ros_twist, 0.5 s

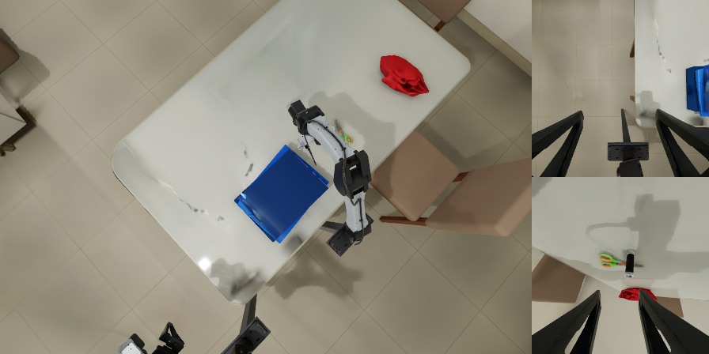R 365 -531 109, -31 -55 -78, 93 -33 -14, 50. L 273 352 353, 47 0 -88, 1 -100 1, 97. Camera 313 -114 1086, 10 -10 -99, -70 -71 0

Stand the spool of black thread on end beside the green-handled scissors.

right_twist: {linear: {x: 0.006, y: -0.003, z: 0.015}, angular: {x: -0.02, y: -0.04, z: 0.00}}
right_gripper: {position: 0.052}
left_twist: {linear: {x: 0.000, y: 0.000, z: 0.000}, angular: {x: 0.00, y: 0.00, z: 0.00}}
left_gripper: {position: 0.098}
